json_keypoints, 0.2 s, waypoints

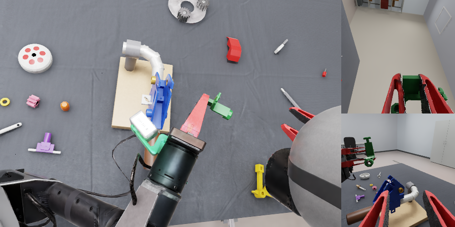R 262 -131 319, 60 80 3, 80 -60 2, 33. L 291 40 334, 85 -50 14, -6 18 98, 17. Camera 153 198 700, 31 -25 -92, -10 -97 24
{"right": {"points": [189.3, -226.9, 315.1, 240.6, -115.2, 318.5, 282.9, -147.4, 319.6]}, "left": {"points": [188.6, 99.9, 316.8, 290.1, 43.2, 351.8, 292.2, 36.7, 315.9]}}

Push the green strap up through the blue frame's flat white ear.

{"right": {"points": [208.4, -199.2, 327.8, 251.9, -84.5, 337.2, 291.6, -110.1, 311.1]}, "left": {"points": [189.4, 100.3, 316.0, 291.5, 42.7, 343.2, 292.8, 39.1, 323.6]}}
